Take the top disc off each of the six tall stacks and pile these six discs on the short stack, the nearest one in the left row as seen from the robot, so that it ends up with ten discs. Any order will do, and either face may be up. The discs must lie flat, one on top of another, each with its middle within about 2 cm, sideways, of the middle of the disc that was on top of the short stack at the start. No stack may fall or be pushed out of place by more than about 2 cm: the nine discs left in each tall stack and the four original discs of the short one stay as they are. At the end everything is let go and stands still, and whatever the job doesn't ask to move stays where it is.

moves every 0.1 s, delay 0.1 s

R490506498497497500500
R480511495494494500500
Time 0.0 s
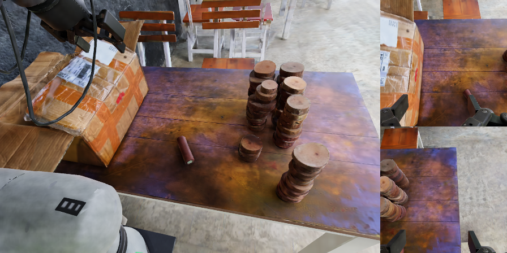C550 R612563325510589544598500478088e564513183 L446562364512588545598498478088e427514213

R467518493492491500500
R458521492492490500500
R458520493493491500500
R455520491494491501500
R453519490494492502500
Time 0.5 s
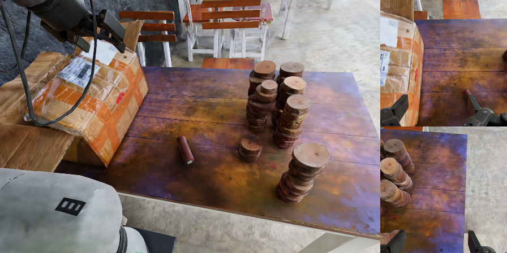C550 R601571323508593535599496489088e566513183 L446562364512588545598498478088e427514213

R453518489495493502500
R457516489496494502500
R462513490496495502500
R468510490497496502500
R472507491498497503500
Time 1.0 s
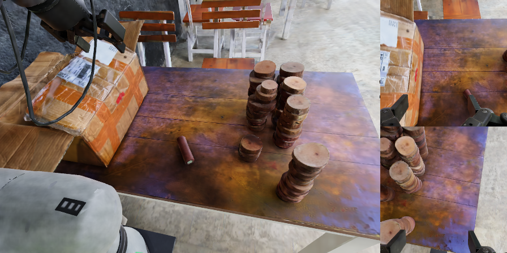C550 R589578320506596527600494499088e569513182 L446562364512588545598498478088e427514213

R477505493498498503500
R480504493498498503500
R481503494498497502500
R481503495497497502500
R481504495497497503500
